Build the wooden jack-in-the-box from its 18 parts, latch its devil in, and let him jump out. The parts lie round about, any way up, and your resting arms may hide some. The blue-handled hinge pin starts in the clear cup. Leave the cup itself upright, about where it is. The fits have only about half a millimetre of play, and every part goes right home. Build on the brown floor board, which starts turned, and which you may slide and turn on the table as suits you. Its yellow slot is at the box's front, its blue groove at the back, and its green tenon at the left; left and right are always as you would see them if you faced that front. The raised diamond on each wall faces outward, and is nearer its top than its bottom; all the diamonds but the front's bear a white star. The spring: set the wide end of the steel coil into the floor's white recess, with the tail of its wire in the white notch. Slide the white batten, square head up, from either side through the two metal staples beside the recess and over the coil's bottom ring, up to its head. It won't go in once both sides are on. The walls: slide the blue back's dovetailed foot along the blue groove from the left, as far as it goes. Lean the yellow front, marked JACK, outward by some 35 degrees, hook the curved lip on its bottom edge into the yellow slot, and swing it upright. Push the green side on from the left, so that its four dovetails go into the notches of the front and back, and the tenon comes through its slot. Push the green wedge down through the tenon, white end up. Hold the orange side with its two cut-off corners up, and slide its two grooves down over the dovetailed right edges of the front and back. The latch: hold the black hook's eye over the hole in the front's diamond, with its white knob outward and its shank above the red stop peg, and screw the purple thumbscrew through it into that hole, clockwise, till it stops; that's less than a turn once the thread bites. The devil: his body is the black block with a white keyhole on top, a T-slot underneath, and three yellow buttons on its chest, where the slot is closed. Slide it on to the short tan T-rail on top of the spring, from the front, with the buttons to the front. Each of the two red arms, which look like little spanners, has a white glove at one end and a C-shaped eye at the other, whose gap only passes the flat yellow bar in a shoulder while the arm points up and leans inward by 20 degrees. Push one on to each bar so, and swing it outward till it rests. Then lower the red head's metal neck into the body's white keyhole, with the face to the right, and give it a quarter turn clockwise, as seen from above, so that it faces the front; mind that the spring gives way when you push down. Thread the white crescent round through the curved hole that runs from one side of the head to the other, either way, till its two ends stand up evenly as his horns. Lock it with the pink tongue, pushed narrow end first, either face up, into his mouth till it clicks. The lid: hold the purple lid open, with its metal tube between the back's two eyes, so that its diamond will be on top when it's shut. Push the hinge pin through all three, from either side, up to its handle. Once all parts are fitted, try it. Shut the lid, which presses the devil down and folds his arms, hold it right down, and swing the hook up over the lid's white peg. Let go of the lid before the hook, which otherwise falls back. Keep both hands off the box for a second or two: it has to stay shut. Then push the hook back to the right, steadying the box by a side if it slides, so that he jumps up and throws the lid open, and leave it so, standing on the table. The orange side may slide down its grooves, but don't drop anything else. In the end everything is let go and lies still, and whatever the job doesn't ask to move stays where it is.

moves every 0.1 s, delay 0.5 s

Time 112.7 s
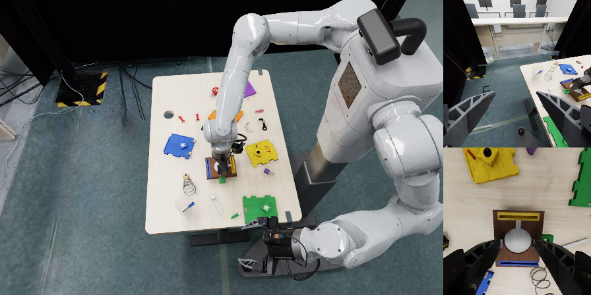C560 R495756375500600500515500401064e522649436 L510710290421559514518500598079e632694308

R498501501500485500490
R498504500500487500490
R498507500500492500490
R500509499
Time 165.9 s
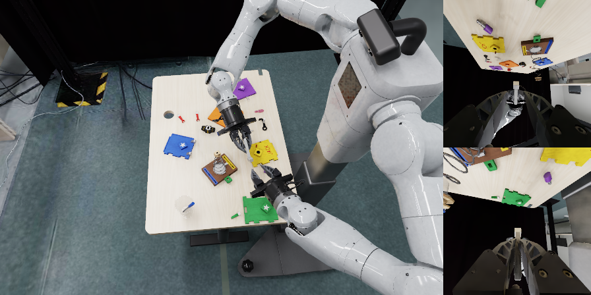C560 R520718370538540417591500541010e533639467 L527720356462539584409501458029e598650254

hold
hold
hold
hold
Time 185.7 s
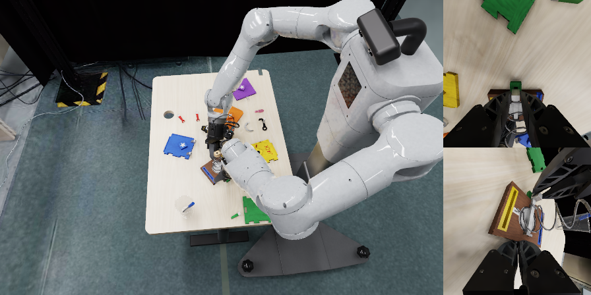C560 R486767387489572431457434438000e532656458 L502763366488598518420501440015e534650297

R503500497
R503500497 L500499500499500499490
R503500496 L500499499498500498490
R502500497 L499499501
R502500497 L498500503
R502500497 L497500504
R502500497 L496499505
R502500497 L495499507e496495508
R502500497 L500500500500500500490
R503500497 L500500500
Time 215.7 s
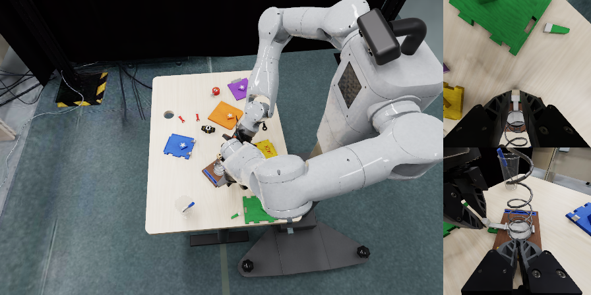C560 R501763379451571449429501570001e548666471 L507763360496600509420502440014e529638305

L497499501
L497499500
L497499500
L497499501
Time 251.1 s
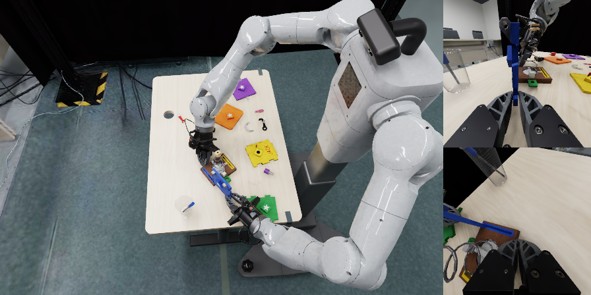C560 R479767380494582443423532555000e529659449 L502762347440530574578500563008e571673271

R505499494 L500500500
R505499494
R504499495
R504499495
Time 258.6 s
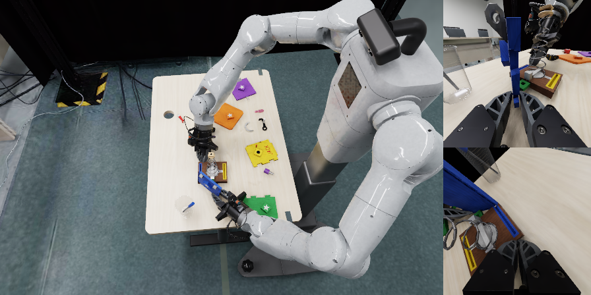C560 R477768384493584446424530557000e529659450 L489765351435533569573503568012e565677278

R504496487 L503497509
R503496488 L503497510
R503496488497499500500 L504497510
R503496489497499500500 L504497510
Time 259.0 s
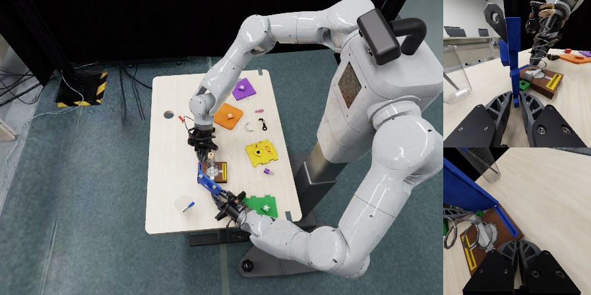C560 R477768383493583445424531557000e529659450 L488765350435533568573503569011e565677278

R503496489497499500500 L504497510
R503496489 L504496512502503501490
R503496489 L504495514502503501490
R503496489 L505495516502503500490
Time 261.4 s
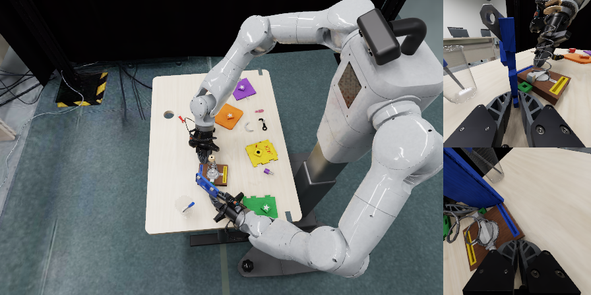C560 R478768382494583444423532556000e529659449 L486765349433533566571504570010e565677278

R501496491 L503498507
R501496491 L503498507
R501496491 L503498507
R501496491 L503498507
R501494492 L504497506
R502493494 L505496505
R501486498498499500530 L507495505
R499481502499499500530 L507494504
R499476501499498502522 L510493500
R501474498499496503505 L513490497
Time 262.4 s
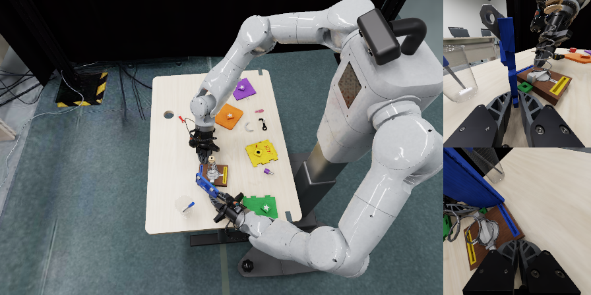C560 R479768382494583444423532556000e529659450 L486765349433534566571504570010e565677278

R503482498499491506500 L515490493
R505492501501488509500 L512491486
R505499501501492506500 L507494490
R505499500501491506500 L505495493
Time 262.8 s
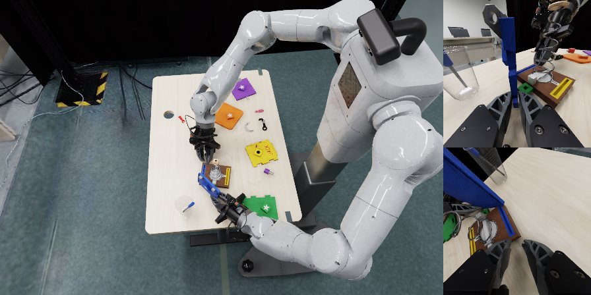C560 R480763383495583444423533555027e529656452 L488764348433534566571504570009e566676276

R506499500501488508500 L506494493
R509498499501486509500 L504496494
R508498500501487509500 L501499498
R505499501501492506500 L499499499
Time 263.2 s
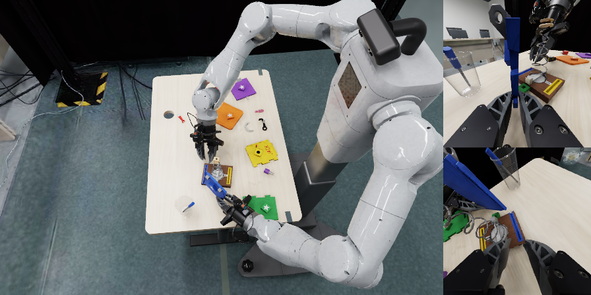C560 R482757381496581442414526544029e529651456 L493761345434533568572503569008e569672272

R503499501501493505500 L499500498
R502499501501493506500 L499500499
R503499500501493505500
R503499501501494504500
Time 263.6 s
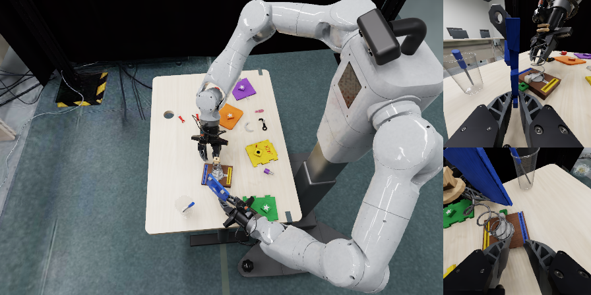C560 R485757379497581442405516527029e529650456 L495759343434533568572503569008e571671269

R503499501500494505500
R503499500500494505500
R502500502501495504500
R499500502501498502500
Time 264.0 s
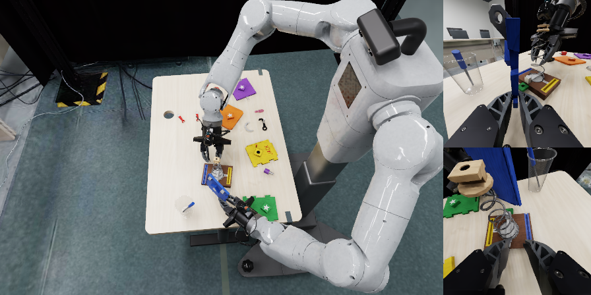C560 R488756379497581442402508517029e529648457 L495759343434533568572503569008e571671270

R498500502
R498500502
R498500502
R498500502
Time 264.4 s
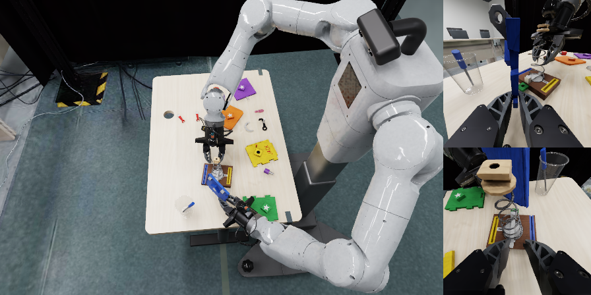C560 R490756378497581442400502508029e529647457 L495759343434533568572503569008e571671270

R498500502
R498500502
R499501502
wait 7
R504504500500501500500
R508507500500503501500
R511510499
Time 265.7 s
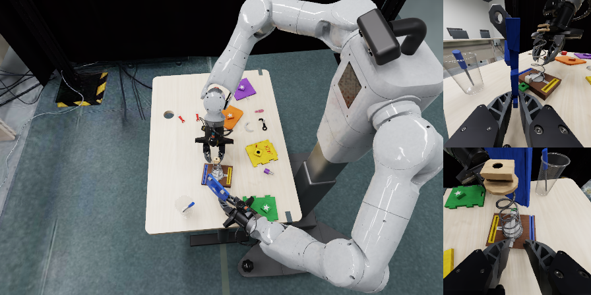C560 R489756378497582442400501507029e529647457 L495759343434533568572503569008e571671270

R511510499500502499500
R508508498
R506505498500501500500
R503504497
R502504496
R501504495
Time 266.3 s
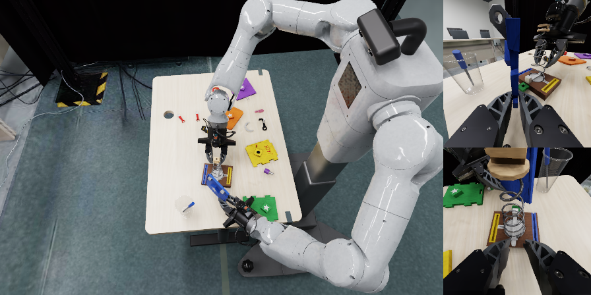C560 R491759379494582443401500510029e529648458 L495759343434533568572503569008e571671270

R500503495
R500502495
R500502495
R500501495
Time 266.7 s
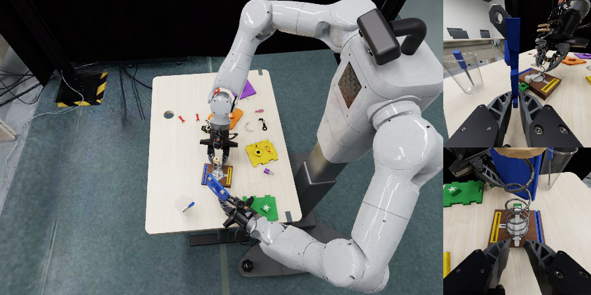C560 R493761378493582443401500512029e530650458 L495759343434533568572503569008e571671270

R500500496499500500471
R499498496499500500471
R499498497499500500484
R499498497500500500492
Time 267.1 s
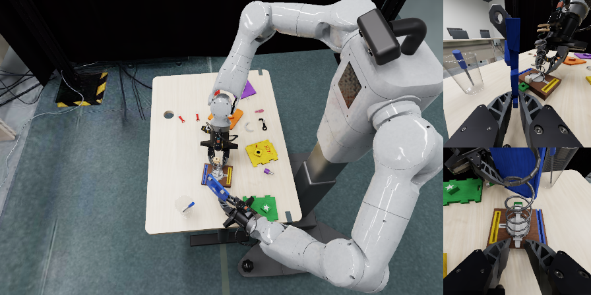C560 R493763378493582443401500512029e529651456 L495759343434533568572503569008e571671270

R499498497500500500492
R500498497499500500492
R500499497
R499499497
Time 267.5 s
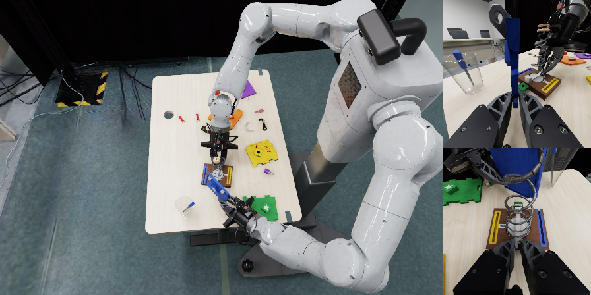C560 R493763377493582443401500512009e529651456 L495759343434533568572503569008e571671270

R499498497
R499498497
R499498497
R500498497
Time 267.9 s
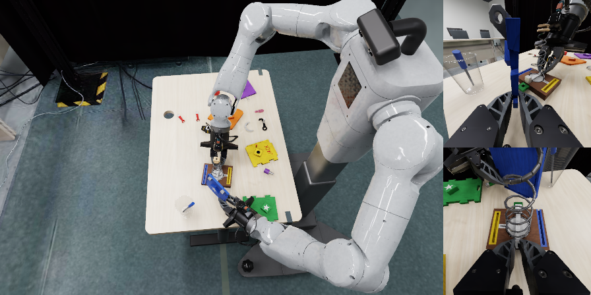C560 R493763377493582443401500512009e529651456 L495759343434533568572503569008e571671270

R500498497
R500499497
R500499497
R500498497
R500498497
R500498497
R500499497
R500499497
R500498498
R500499498
R500499498
R500499498
R499499498
R499499498
R500499498
R500499498
R500499498
R500499498
R500499498
R500499498500499500516
R500499499500499500516
R499499500500500500512
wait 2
R500501502
R500501502
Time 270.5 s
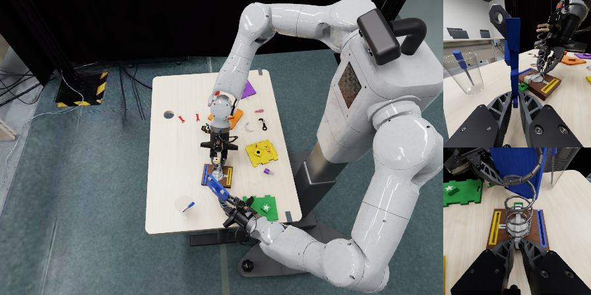C560 R493763376494582443401500511017e529651456 L495759343434533568572503569008e571671270

R500501500
R499501498
R499501498
hold
R501502501
R501501501501500500477
R501501501500500500477
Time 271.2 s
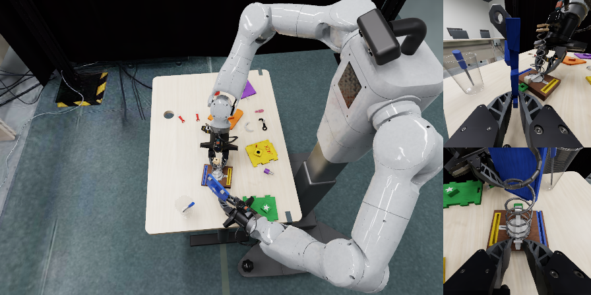C560 R493763376494582442401500512023e529651455 L495759343434533568572503569008e570671270

R500501501500500500484
R500500501500500500484
R500500501500500500484
hold
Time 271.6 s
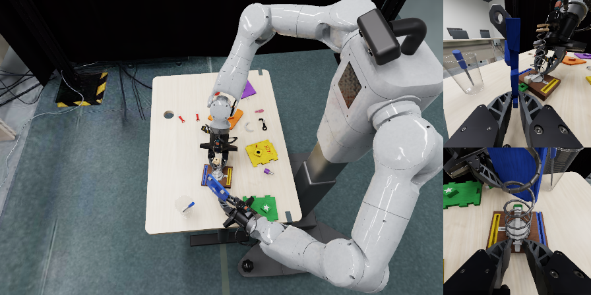C560 R493763375493582443401500512020e529652455 L495759343434533568572503569008e570671270

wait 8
R500501501501497500490
R500501502501494500490
R499501503502489501490 L503500498499501499493
R498501504503485501490 L506500497498502498493
R496500505503483500490 L510500496497503497493
R495500506503482500490 L512501496497504497493
R495501505502481501490 L513501496497505497493
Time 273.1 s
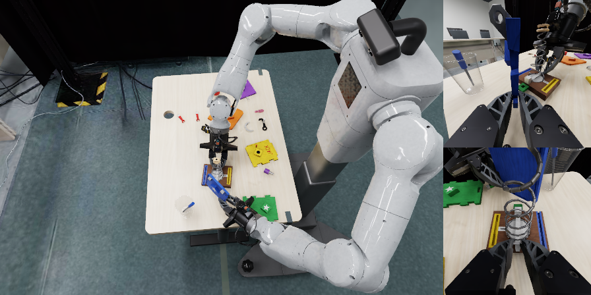C560 R493763376495582443400500509017e529651454 L495759343434533568572503569008e571670269

R496501505501481501490 L513501495497505496493
R496501505500481500490 L513500495497505496493
R495501505500481499490 L513500495497504496493
R494500503499483500490 L510501497497504497493
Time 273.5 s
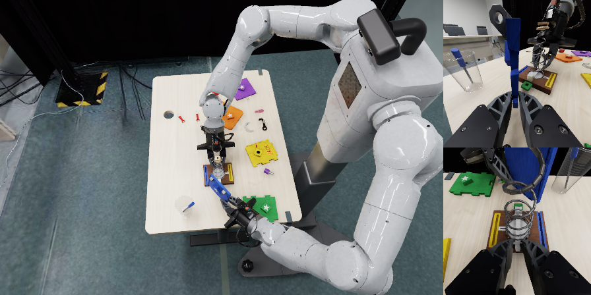C560 R492763378507583445401500487017e526651450 L498759342437537569575503567008e571668268

R495501502498485500490 L508501500498504498493
R496501502498489500490 L501502504
R496500500499493500490 L496503507
R498500498499497500490 L496502506
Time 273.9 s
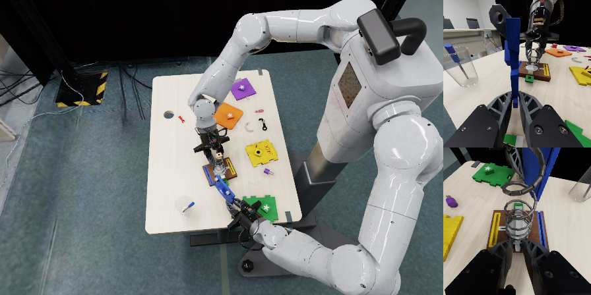C560 R492763380523584450409501459017e524652442 L503760340444543571579501561008e572665265

R499500497 L495501505
R499500497 L495502504
R499500497 L495501505
R499500497 L496502503
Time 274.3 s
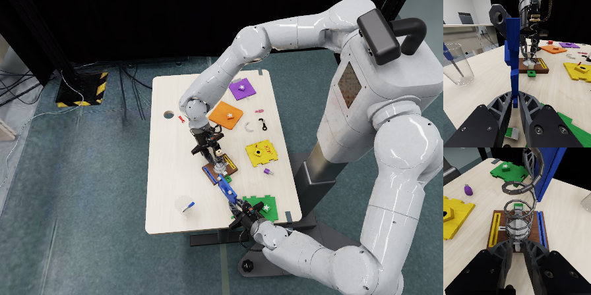C560 R491763382533582454419500442017e524656435 L505761341448546572582501558008e572664264

R499500497 L497501503
R499500497 L497501503
R499500497 L497501503
R499500497 L497502503
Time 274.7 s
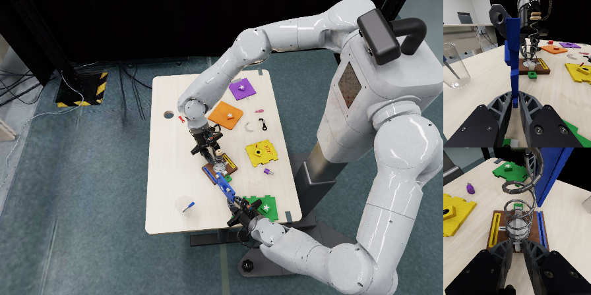C560 R490763382534582454420500440017e524657433 L504762343449546572582501558008e571665266

R499500497 L498501502
R499500497
R499500497
R499500497
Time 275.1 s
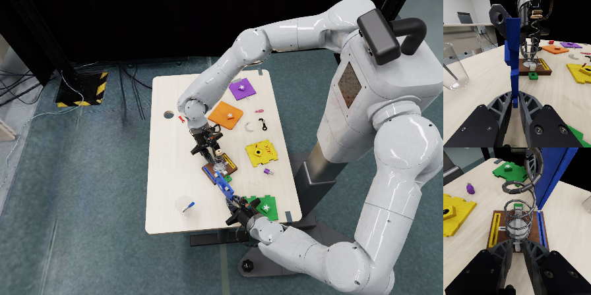C560 R490763382534582454420500440017e524657433 L503762344448546572582501558008e570666267

R500500497
R500500497
R500500498
hold
R500500498
R500500498
hold
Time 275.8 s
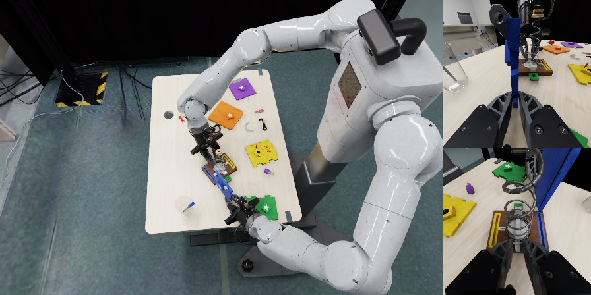C560 R490763382534582454420500441017e524657433 L502762345448546572582501558008e569666267

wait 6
L499501501499500499493
L498501503498499499493
L497500505
L498500506498500500493
L498500504
L500500500500500500493
L500500500
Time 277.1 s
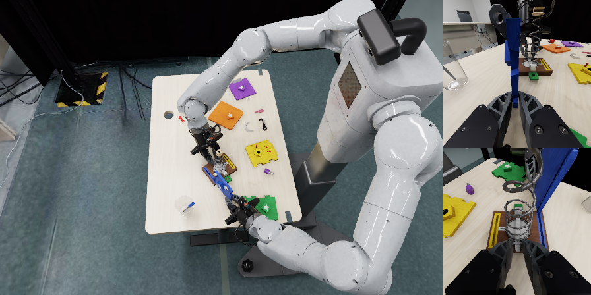C560 R490763382534582454419500441017e524657433 L502763345448548571581501558008e569666267

hold
hold
hold
hold
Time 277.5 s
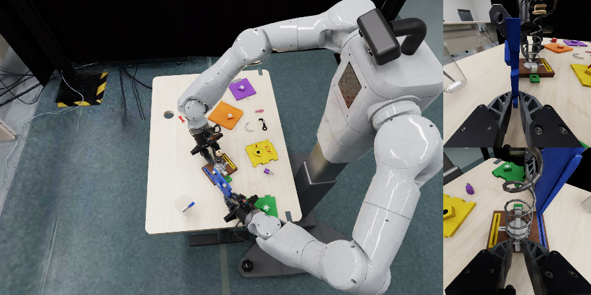C560 R490763382534582454419500441017e524657433 L501763347448549570581502559008e569666268

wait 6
L500501500499500500493
L499502499499501499493
L499502499
L500502499
L501502499
L501502499
L500502499
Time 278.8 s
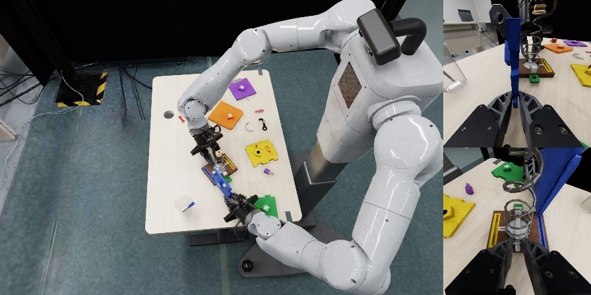C560 R490763382534582454419500441017e524657433 L501763347448549570581501559008e569667268

L500502500
L500502500
L499502500
L499502501
L500500500
L500500500
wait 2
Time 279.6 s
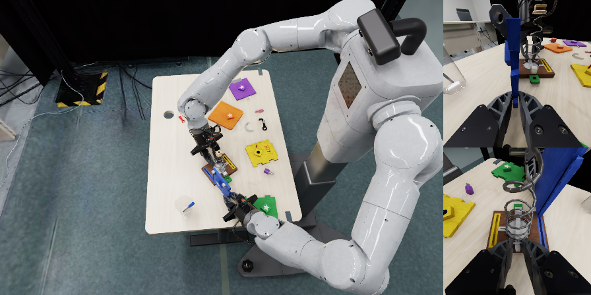C560 R490763382534582454419500441017e524657433 L500763347449549571581501558008e568667268

hold
hold
hold
hold
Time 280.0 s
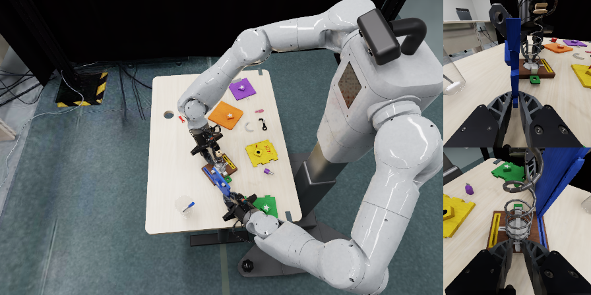C560 R490763382534582454419500441017e524657433 L500763348449549570581501558008e568667268

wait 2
L500500500
L500499501
L499499502
L498499503
L497499505
L496499506
L496499506
L496498507
L497498505
L497498505
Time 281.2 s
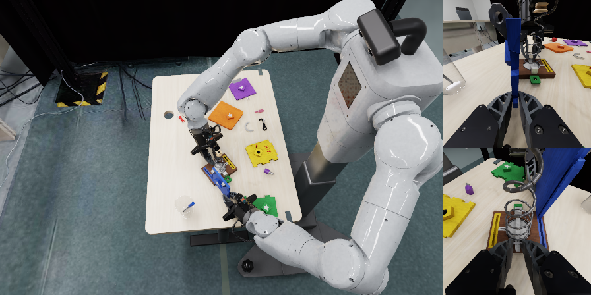C560 R490763382534582454419500441017e524657433 L500763348449550570581501558008e568667268

L496498507
L495498507
L497498505
L497498505
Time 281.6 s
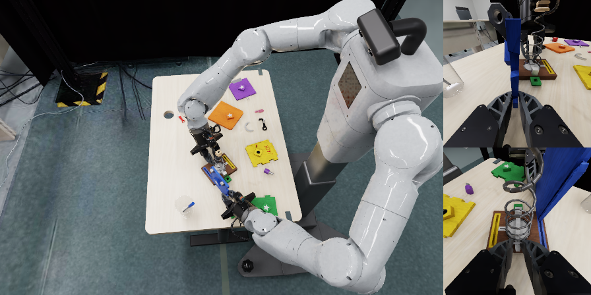C560 R490763382534582454419500441017e524657433 L499763349449550570581501559008e567667269

L496498505
L496498506
L497498504
L497498504
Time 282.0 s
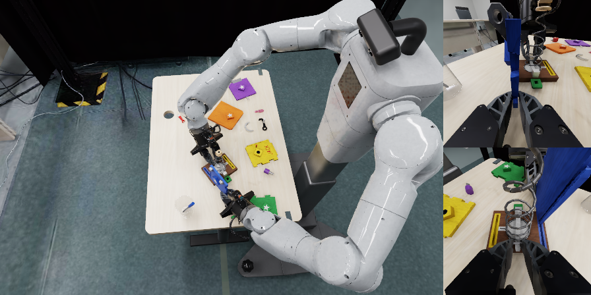C560 R490763382534582454419500441017e524657433 L498763351449550570581501559008e566668270

L496498505
L496498506
L497498504
L497498504
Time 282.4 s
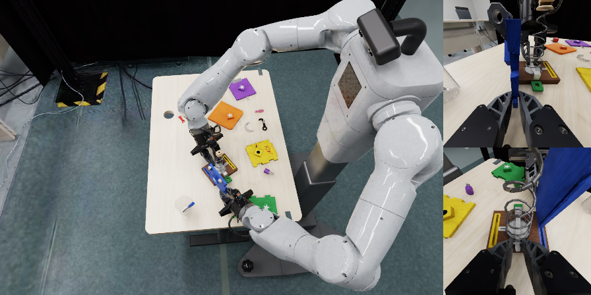C560 R490763382534582454419500441017e524657433 L497763352449550570581501558008e565668271

L496498505
L495498506
L497498505
L498498503
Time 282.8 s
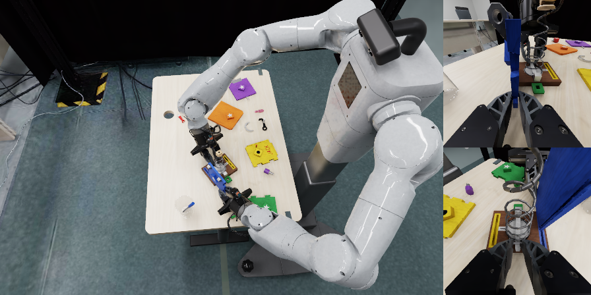C560 R490763382534582454419500441017e524657433 L496763353449550570581501558008e564668271

L499498502
L499498501
L499498501
L499498501
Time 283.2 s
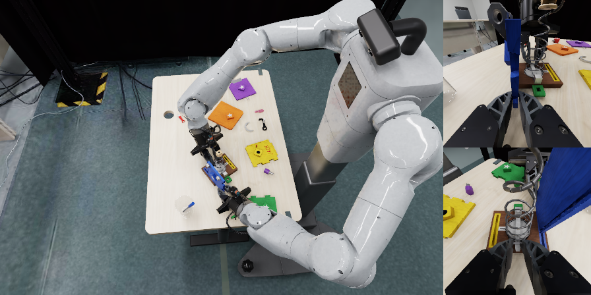C560 R490763382534582454419500441017e524657433 L495763355449550570581501558008e564669272

L499498501
L499498501
L499498501
L499498501
L499498501
L499498501
L499498501
L499498501
L499499501
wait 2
L498499503
L497499505
L496499506
L497499505
L497499504
L497499505
L496499506
L497499505
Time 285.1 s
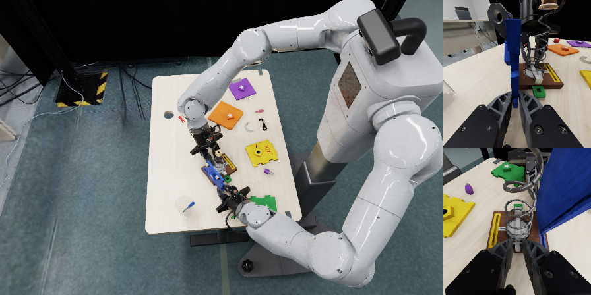C560 R490763382534582454419500441017e524657433 L494763355449550570581501558008e563669273

L497499505
L497499505
L496500506
L497500505
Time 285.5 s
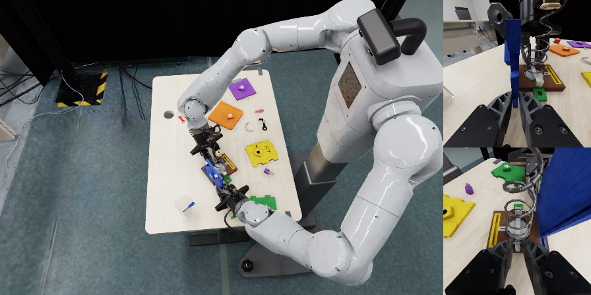C560 R490763382534582454419500441017e524657433 L493763357449550570581501558008e562670274

L497500504
L497500504
L496500505
L497500504
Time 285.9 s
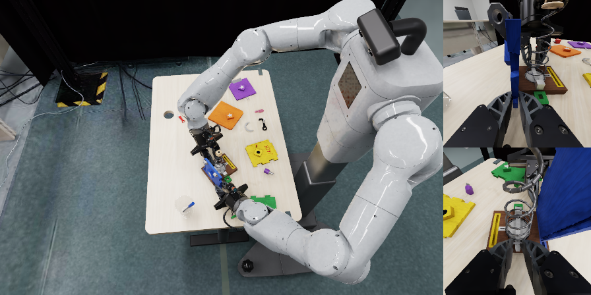C560 R490763382534582454419500441017e524657433 L492763358449550570581501558008e562670274

L497500504
L497500504
L497500505
L497500504
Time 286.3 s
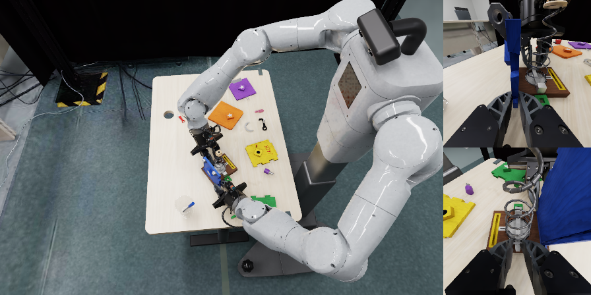C560 R490763382534582454419500441017e524657433 L491763360449550570581501558008e561671276

L497500504
L497500504
L498499503
L498499503
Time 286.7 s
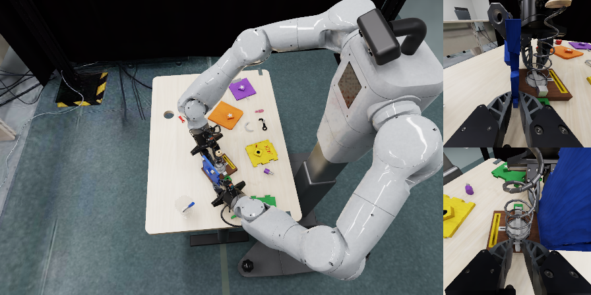C560 R490763382534582454419500441017e524657433 L490763361449550570581501558008e560671277

L498499504
L497498505
L497498505
L498498504
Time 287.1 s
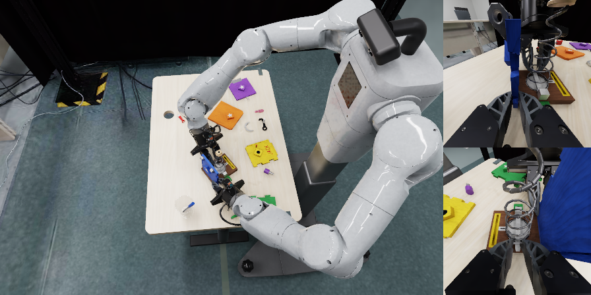C560 R490763382534582454419500441017e524657433 L489763362449550570581501558008e559671277

L499498503
L499498502
L499498502
L499498503
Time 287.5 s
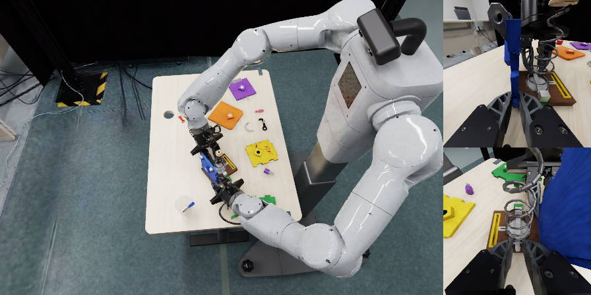C560 R490763382534582454419500441017e524657433 L489763363449550570581501558008e559671278

L499498503
L499498502
L499498502
L499498502
L499498503
L499498503
L499498502
L499498502
L500500501
L500501500
L500501500
R500500500500500500514 L500501500500500500514
R500500500500500500506 L501501500500500500509
L501503499500500500506
L503506496
L504507496
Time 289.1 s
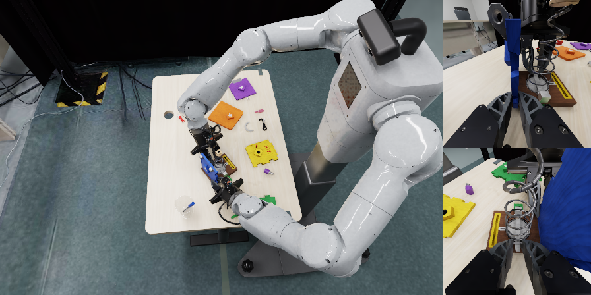C560 R490763382534582454419500441017e524657433 L488763363449550570581501558008e559672278

L504507496
L504508496
L504508495
L504507495
